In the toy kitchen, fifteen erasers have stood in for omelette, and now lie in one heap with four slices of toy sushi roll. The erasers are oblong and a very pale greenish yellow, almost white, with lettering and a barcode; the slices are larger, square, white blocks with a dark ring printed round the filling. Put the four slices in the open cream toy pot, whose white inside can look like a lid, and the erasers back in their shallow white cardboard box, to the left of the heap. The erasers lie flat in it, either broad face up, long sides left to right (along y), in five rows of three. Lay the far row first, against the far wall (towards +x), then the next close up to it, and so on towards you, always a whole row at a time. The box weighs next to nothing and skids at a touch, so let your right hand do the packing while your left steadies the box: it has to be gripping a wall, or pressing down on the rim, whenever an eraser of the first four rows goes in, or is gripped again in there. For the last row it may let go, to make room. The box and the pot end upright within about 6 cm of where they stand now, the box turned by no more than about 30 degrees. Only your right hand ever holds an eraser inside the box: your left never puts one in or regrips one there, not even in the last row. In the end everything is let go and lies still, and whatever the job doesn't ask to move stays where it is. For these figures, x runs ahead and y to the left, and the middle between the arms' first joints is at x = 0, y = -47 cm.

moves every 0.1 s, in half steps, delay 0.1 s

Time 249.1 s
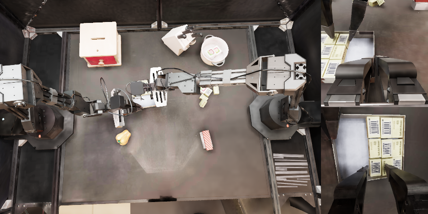C577 R491720320467593514485480597027 L481718302590542513485501599001

hold
hold
R500486500502500502500
R498472498502500506500
R514458501502500506500
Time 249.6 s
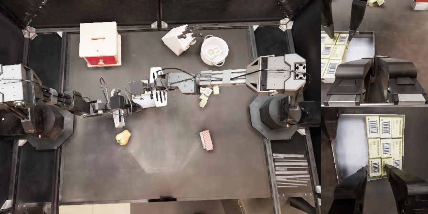C577 R491720320467593515485480597027 L481718302590542513485501599001

R528442503502502508500
R546456504500486502500
R558476507498472496500
R568492509496466494500
